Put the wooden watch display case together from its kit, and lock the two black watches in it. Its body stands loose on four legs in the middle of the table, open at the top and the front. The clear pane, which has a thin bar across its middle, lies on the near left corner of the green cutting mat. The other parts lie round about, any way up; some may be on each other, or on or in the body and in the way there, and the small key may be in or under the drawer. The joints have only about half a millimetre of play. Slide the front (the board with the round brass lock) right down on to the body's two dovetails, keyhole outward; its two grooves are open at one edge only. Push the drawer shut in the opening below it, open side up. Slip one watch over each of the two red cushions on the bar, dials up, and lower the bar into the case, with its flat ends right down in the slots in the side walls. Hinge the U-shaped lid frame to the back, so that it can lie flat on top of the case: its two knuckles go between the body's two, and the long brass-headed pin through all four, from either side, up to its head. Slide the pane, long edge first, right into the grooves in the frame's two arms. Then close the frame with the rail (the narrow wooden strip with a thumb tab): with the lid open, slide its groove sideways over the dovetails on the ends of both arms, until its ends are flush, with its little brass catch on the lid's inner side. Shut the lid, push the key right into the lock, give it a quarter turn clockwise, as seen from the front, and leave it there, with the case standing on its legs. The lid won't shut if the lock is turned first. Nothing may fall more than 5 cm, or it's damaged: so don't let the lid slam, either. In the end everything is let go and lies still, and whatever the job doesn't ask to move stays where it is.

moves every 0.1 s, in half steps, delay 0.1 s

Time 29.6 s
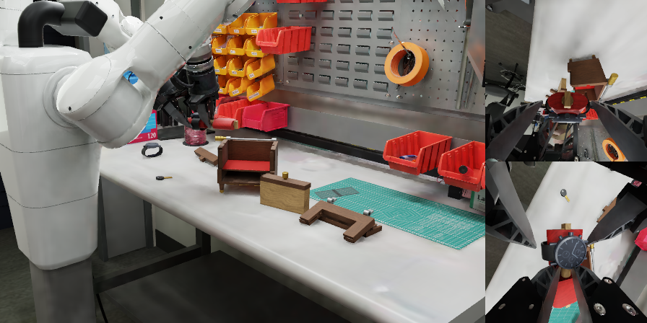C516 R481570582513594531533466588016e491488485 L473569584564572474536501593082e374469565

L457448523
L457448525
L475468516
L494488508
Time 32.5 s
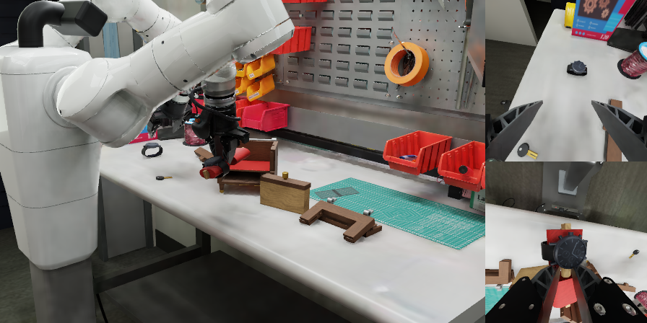C516 R490587545505597524422489562016e502501450 L439594647463581546570492571082e424491562

R517508481487470483490e507506512 L475536558522508533500e530564534
R515504489491468483490 L479540551520508531500
R520498495491470481490 L479540551520508531500
R522496499491470479490 L473534556522508531500
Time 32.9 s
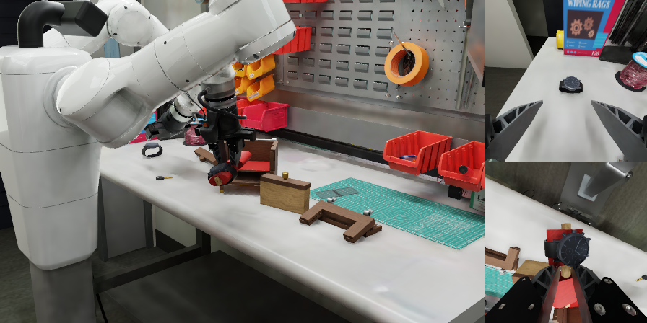C516 R494589541513598517410504543016e503502452 L434600659450562561576497565082e431504567

R526492504495468478490 L482522533513504519500e508548526
R525488509495468480490 L492510508502502506500e491510525
R521486515497470482490 L504504500
R521482521499468480490
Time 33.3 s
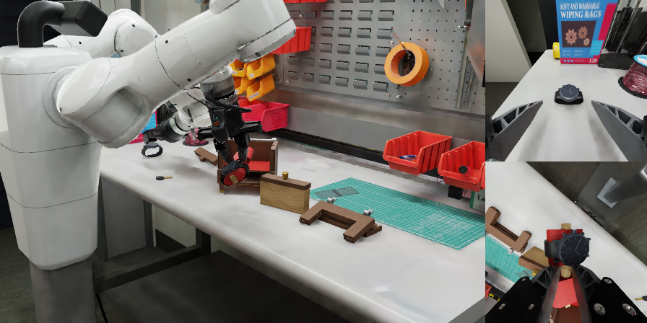C516 R499587542524596516404521520016e503500454 L431603665446551567578501563082e433513570

R517478523499468482490
R516476525499468484490 Le489496517
R521478515495468484490 Le487496519
R526482502491468483490 L502504496
